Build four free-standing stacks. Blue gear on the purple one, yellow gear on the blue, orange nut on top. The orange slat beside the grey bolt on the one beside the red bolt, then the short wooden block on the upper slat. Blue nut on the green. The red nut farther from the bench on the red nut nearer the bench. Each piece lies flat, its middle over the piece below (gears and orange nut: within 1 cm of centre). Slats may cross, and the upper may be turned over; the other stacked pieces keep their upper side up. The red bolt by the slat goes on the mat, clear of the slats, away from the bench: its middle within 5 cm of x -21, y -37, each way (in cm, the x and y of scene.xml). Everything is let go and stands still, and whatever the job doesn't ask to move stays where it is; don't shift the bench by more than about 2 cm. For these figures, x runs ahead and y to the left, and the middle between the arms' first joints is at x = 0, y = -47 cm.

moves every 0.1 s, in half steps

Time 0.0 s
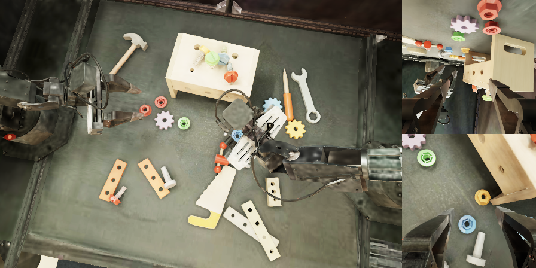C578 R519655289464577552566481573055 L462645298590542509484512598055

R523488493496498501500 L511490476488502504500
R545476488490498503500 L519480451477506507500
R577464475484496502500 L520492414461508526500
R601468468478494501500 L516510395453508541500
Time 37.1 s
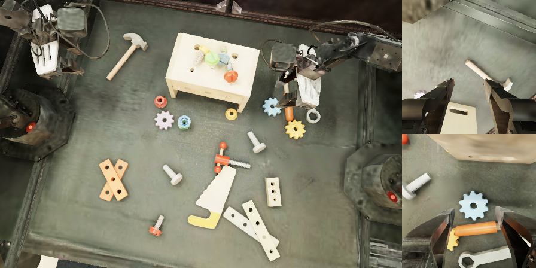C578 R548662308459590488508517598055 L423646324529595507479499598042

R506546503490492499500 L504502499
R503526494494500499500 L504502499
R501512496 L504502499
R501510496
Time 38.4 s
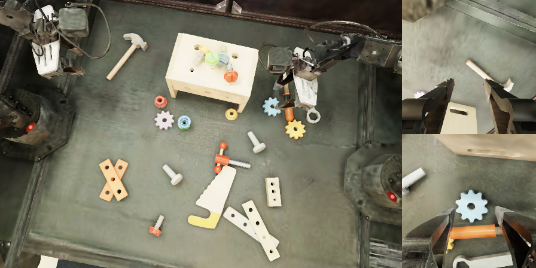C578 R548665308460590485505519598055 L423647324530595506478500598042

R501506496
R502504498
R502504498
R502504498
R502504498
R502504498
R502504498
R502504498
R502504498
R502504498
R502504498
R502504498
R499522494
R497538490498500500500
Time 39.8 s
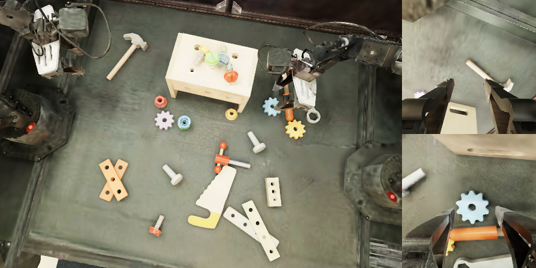C578 R548667308460590484506520598055 L423647324530595506478500598042

R499542490
R501538490
R501526490
R500518488
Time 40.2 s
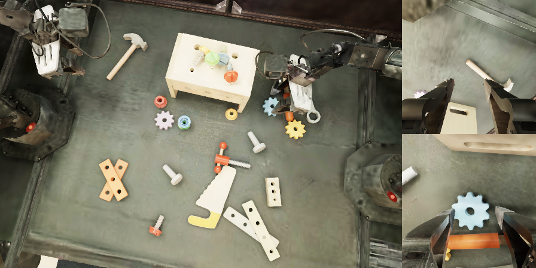C578 R548672308460590484506520598055 L423647324530595506478500598042

R498506486
R496498484502498502500
R498496482
R496492482
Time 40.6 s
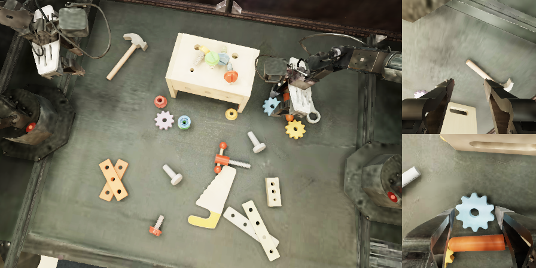C578 R548673306459590485506520598055 L423647324530595506478500598042

R498496484506498501500
R498498488510500501500
R499502492518500499500
R499504492522500499500
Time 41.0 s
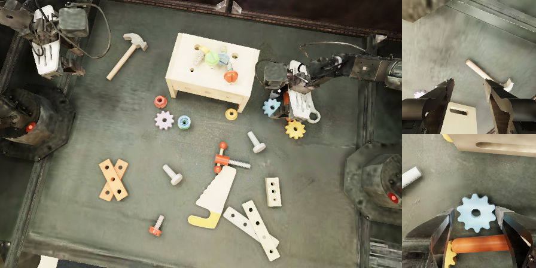C578 R547673305459591491506512599055 L423647324530595506478500598042

R499504494524498499500
R501504494524498499500
R501502496516500498500
R501498496510500499500
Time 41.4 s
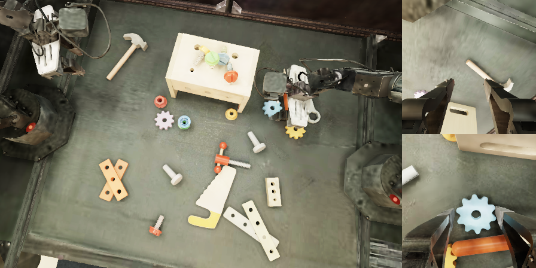C578 R547673305460592502506500600055 L423647324530595506478500598042

R506504497
R507514495499500496500
R507512495
R505508495
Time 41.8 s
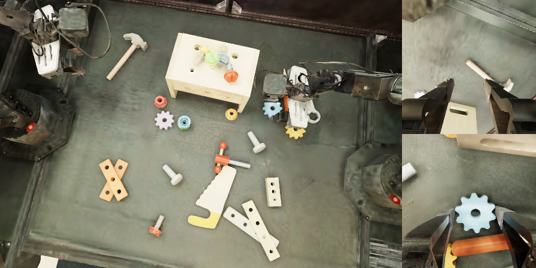C578 R548674305461592503506499600055 L423647324530595506478500598042

R503506495
R503506495
R503506495
R503506495
R503506495
R501504496
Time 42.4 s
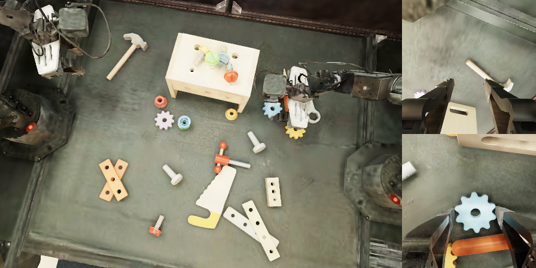C578 R548675305461592503506499600055 L423647324530595506478500598042

hold
hold
hold
R502500498500500500460
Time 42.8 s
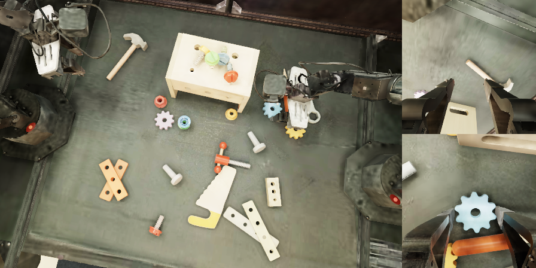C578 R548675304462592503506500600054 L423647324530595506478500598042

R502500498500500500460
R500500500500500500460
R500500500500500500460
R502500498500500500460
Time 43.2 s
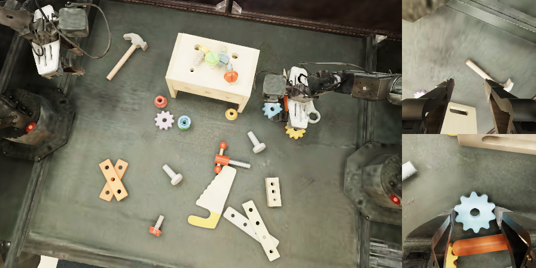C578 R548675304462592503506500600052 L423647324530595506478500598042

R490460503505500503490
R481418507507500507490
R465414467505506507490
R454430428501514504490
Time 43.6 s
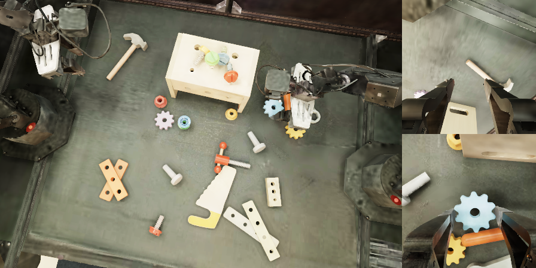C578 R545665301460592505512500599052 L423647324530595506478500598042

R424458402500520502490
R409476398500524502490
R390480408503528504490
R378478424505532505490
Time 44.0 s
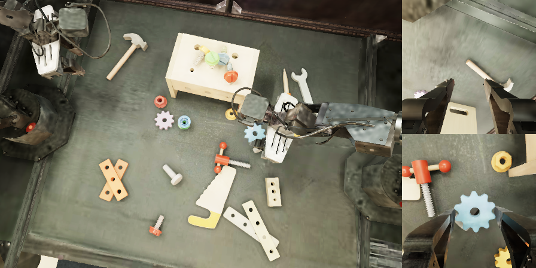C578 R530662282462592510533504594052 L423647324530595506478500598042

R371482443506536503490
R371486459506538501490
R364482483505540503490
R355474500505542505490
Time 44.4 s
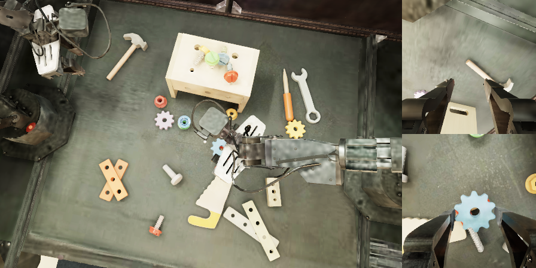C578 R508662274467592520558503581052 L423647324530595506478500598042

R355472532505544505490
R358468554505542507490
R372468580505538507490
R382468597503536508490
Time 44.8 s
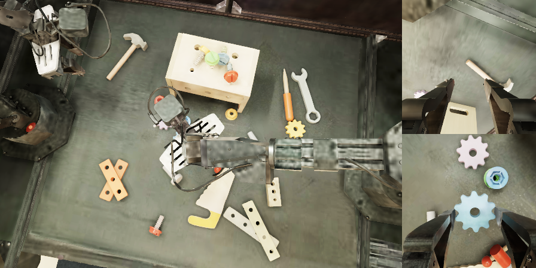C578 R485661281473592528576502565052 L423647324530595506478500598042

R396478609503534508490
R406490610503532508490
R440510573503520506490
R471526540503510506490
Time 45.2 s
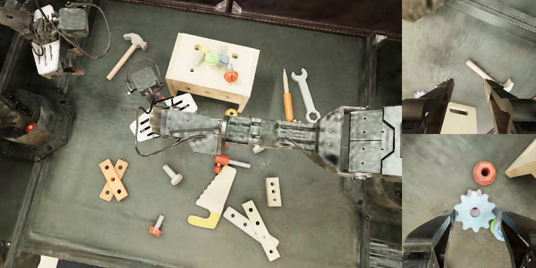C578 R473666295478592533586502552052 L423647324530595506478500598042

R482506515503502508490
R485484506503498508490
R489474506505498505490
R491474505503498506490
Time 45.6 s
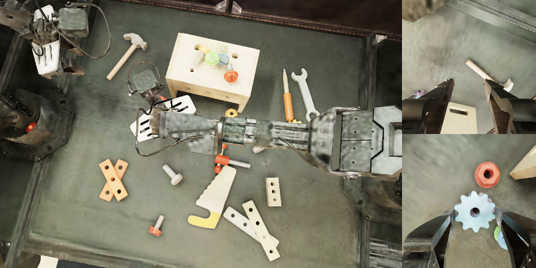C578 R472669296478592533586502551052 L423647324530595506478500598042

R491472505503498506490
R491472505503498506490
R491472505503500506490
R491472505503500506490
R491472505503498506490
R491470505503498506490
R491472505503498506490
R491470505503500506490
R491470505503500506490
R491470507505500505490
R489472506505498505490
R489470506503498506490
R489468506503498508490
R489468506503500508490
R489468508503498506490
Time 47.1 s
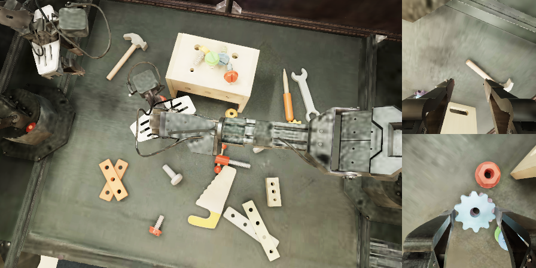C578 R472670295478592533586502551052 L423647324530595506478500598042

R491468507503498506490
R491468507503500506490
R491474505503500506490
R491480507
R493484505503498504490
R493486507
R495486505
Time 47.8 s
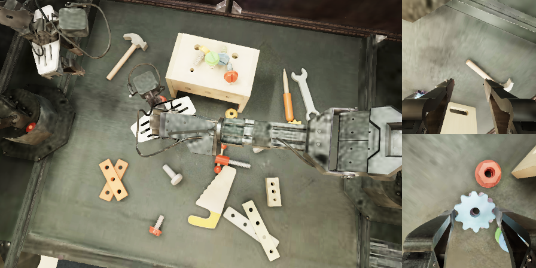C578 R472671295479592532586502552052 L423647324530595506478500598042

R493484507503500504490
R493478507
R493472507
R491468505505498505514
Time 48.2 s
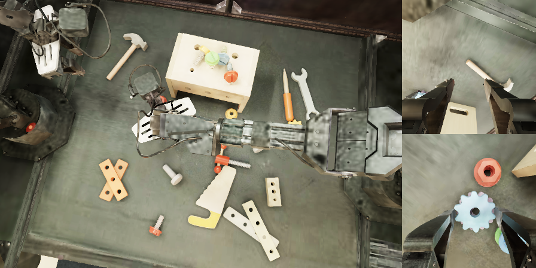C578 R473673295480592532586501551052 L423647324530595506478500598042

R489468506503498506500
R489468508503498506500
R489468508503500506500
R489468508505500505500
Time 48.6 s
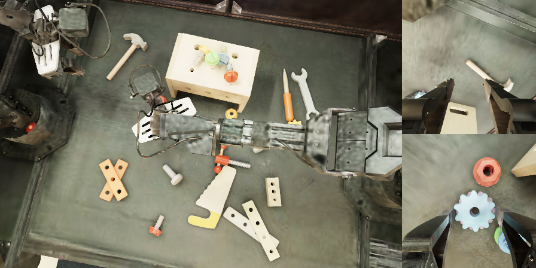C578 R473673295480593532586500551055 L423647324530595506478500598042

R487468508503498508500
R487468506503498508500
R487466506503498508500
R486418504504500512500
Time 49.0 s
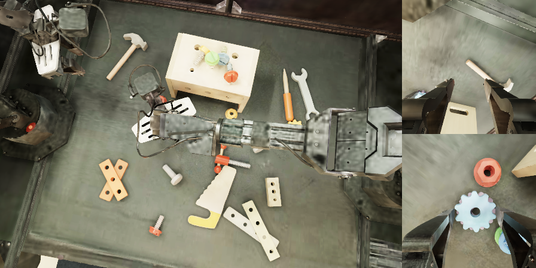C578 R473673295480593532586501551055 L423647324530595506478500598042

R482370501506500515500
R532374481507506509500
R582400464507512505500
R619438457506516499500
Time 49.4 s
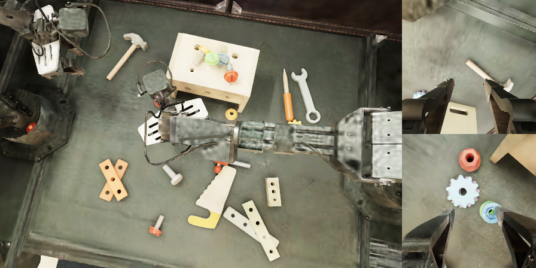C578 R483662291483592535589499546055 L423647324530595506478500598042

R630460462508516497500
R634466475508518497500
R637470483508518497500
R638474491505520495500
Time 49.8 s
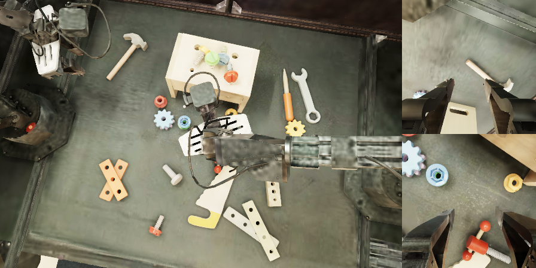C578 R508660285493592539594493534055 L423647324530595506478500598042

R640478493505520495500
R644482502505520493500
R646486508505522491500
R644488516503522492500
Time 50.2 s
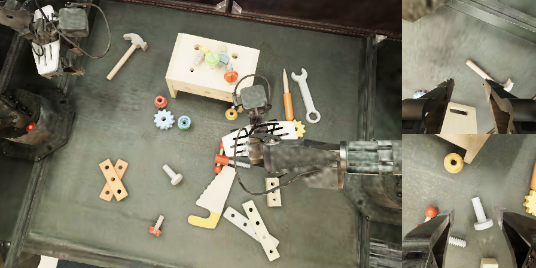C578 R533659284503592540597487521055 L423647324530595506478500598042

R644492522503522492500
R644496532503522494500
R640500537503522492500
R597526531503516492500
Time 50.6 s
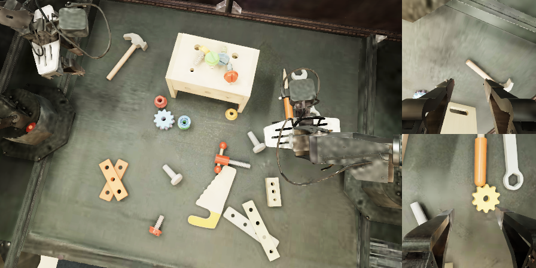C578 R557660288513591539598482508055 L423647324530595506478500598042

R555552521503508492500
R521542509
R509520505
R505504505
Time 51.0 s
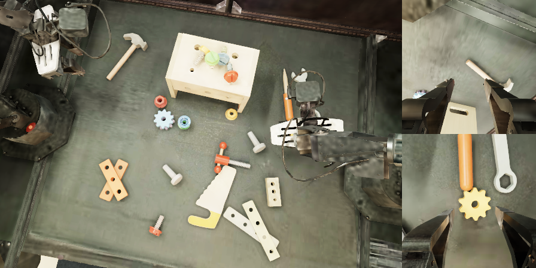C578 R562666289516591539598480506055 L423647324530595506478500598042

R503500506
R503500506
R503500506
R503500506
R501500506
R503500506
R503500506
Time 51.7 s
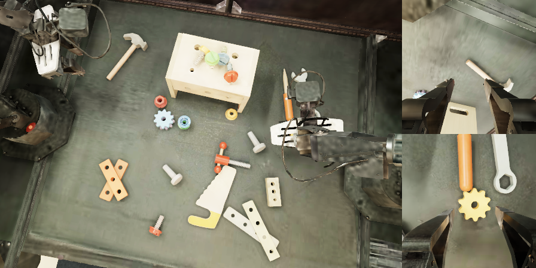C578 R562666289517590539598479506055 L423647324530595506478500598042

R503498504
R503498504
R501498504
R503498504
R503498504
R503516506
R507532509
R507538507
R505536507
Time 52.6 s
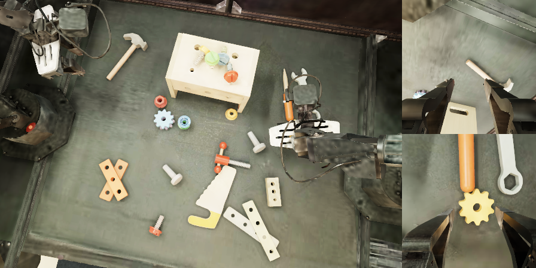C578 R562671289516590540598480506055 L423647324530595506478500598042

R505524505
R507514505
R511502507500502502500
R511494507501502504500
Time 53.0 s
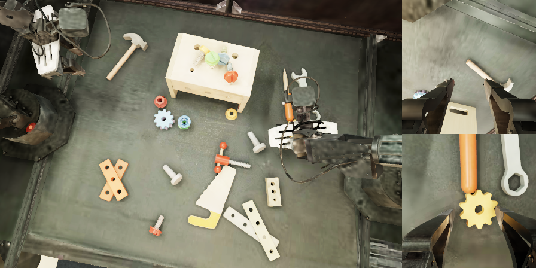C578 R563673290516591540598480507055 L423647324530595506478500598042

R517496506
R517496506
R513498506501502506500
R509498507501502510500
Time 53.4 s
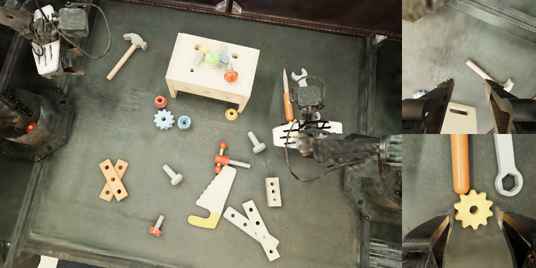C578 R565673290514591539598483506055 L423647324530595506478500598042

R505500505501500518500
R503502506501500522500
R501502506501500524500
R503504506501500524500
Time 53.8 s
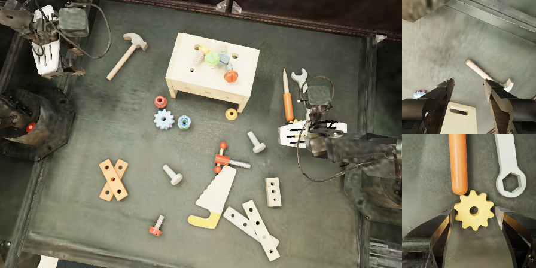C578 R565674290502592539600496505055 L423647324530595506478500598042

R503500504500500516500
R503496504499500510500
R505502503500500502500
R506508499500498498500
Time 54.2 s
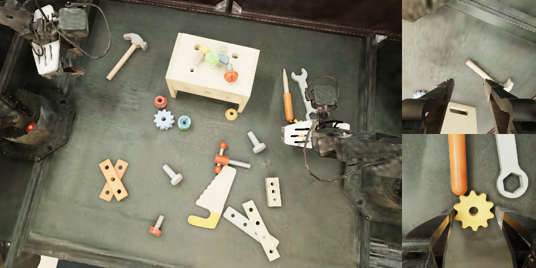C578 R565674290496592539600502506055 L423647324530595506478500598042

R506508501
R504504501
R504502501
R504502501
R502502502
R502502502
R502502502
hold
R504502501
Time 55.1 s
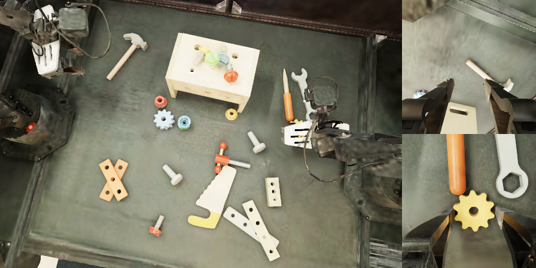C578 R565675290497592539600501506055 L423647324530595506478500598042

hold
hold
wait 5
R500500502500500498460
R502500502500502498460
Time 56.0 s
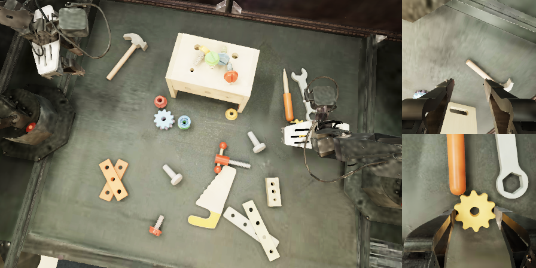C578 R565675290497592539600501506052 L423647324530595506478500598042

R502500500500502500460
R500500500500500500460
R500500502500500500460
R488464502501500504490
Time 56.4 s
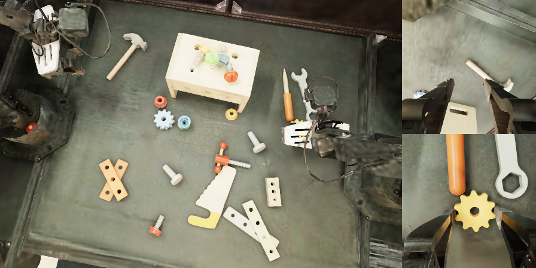C578 R566674290497592539600500506051 L423647324530595506478500598042

R476426503501498508490
R437416501501494508490
R407424497501490504490
R382448490500484502490
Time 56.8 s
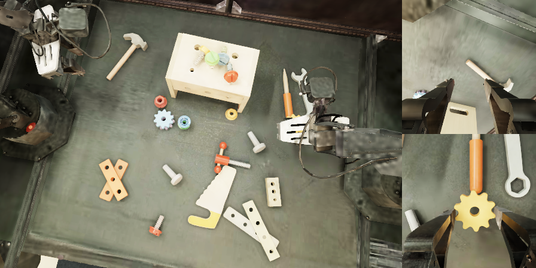C578 R557664290496592539600501510051 L423647324530595506478500598042

R367464486502480502490
R355470488501478504490
R351468488501478506490
R349466491501478508490
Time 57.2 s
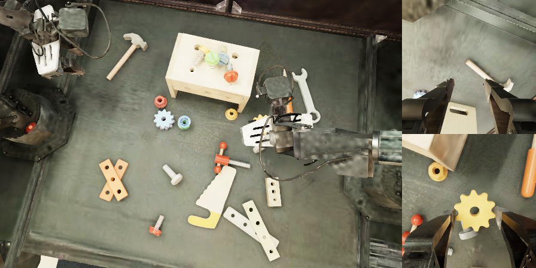C578 R535660289492592538598500522051 L423647324530595506478500598042

R348466493503478508490
R346466495503478508490
R346466497501478508490
R347468505501480508490
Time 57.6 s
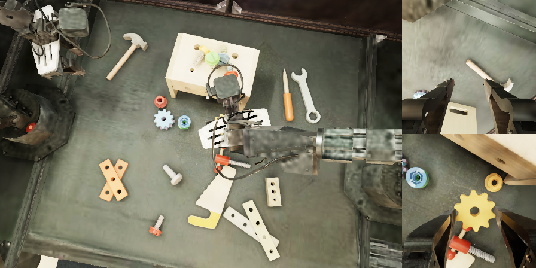C578 R510659289487592537594500534051 L423647324530595506478500598042

R348468511501480510490
R351470521501480510490
R353474529501480510490
R358480536499482510490
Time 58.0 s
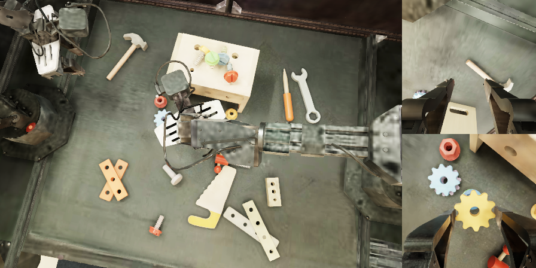C578 R486660292482592535589500546051 L423647324530595506478500598042

R362484541500484512490
R407500529501490510490
R447514513501496510490
R472498504501498510490
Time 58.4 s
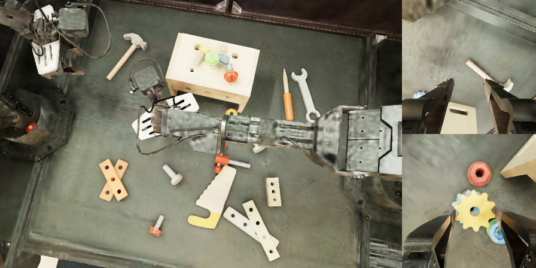C578 R474667296480592533586500551051 L423647324530595506478500598042

R475476497501496510490
R479462497501498510490
R479458497501498510490
R479458497501498510490
R479458497502498512490
R479456497502498512490
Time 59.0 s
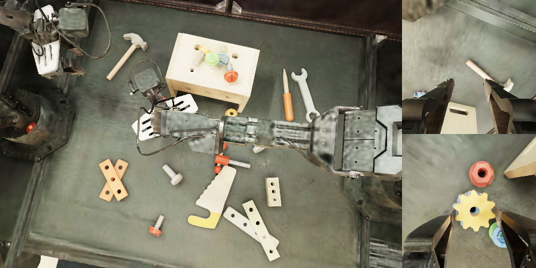C578 R474669296480592533586500551051 L423647324530595506478500598042

R481458497501498510490
R482458499501498510490
R482460499501498510490
R482460499501498510490
R482458499503498510490
R482458499503498510490
R482458499501498510490
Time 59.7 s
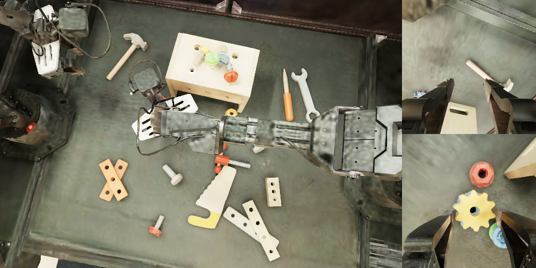C578 R474669296480592533586500551051 L423646324530595506478500598042

R481460497501498510490
R481458497501498510490
R500500500500500500490
R500500500
R498490500
R496484501
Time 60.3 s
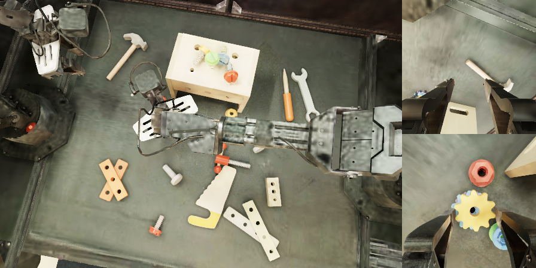C578 R474670296481592533586500551051 L423647324530595506478500598042

R496484501
R494474501501500506490
R492464501501500508490
R492466501501500506514
R492464501501500506505
R490464501501500508500
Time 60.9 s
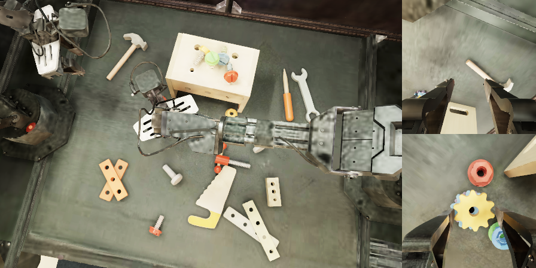C578 R475670296481592533586499551055 L423647324530595506478500598042

R490466501501500508500
R488466500501498508500
R490466501501500508500
R490466499501500508500
R490466501501500508500
R484428500502500514500
R478392501503500522500
R484376500505504522490
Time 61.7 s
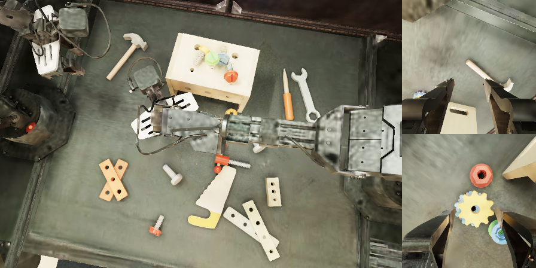C578 R473664296477591534586503551053 L423647324530595506478500598042

R494378497506508517490
R529420494514530514494
R557454490520550513500
R575476488526560511500
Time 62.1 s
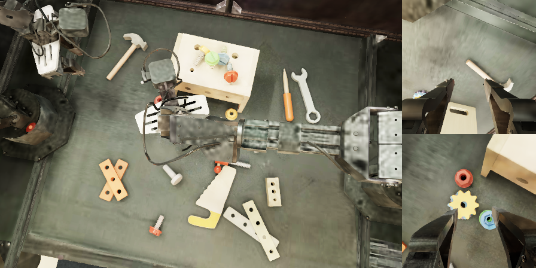C578 R481656297482587546596505528045 L423647324530595506478500598042

R579484489527562506500
R582496495529562502500
R586506496530564496500
R582500497529566494500
